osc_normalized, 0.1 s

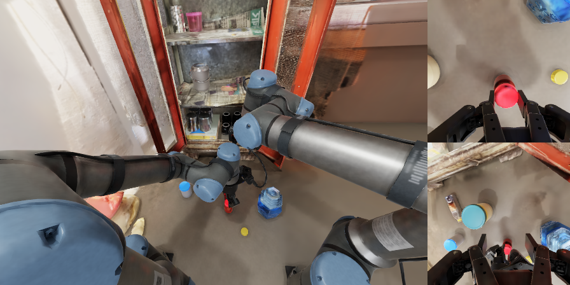R 396 -51 276, 10 13 -99, -27 -95 -15, 59. L 270 2 73, 0 -1 -100, -86 -51 0, 36. Camera -112 -9 744, 75 12 -65, 11 -99 -6

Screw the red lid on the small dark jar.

[0.000, 0.000, 0.000, 0.000, 0.000, 0.000, -0.37, 0.000, 0.000, -0.004, 0.000, 0.000, 0.000, 1.00]
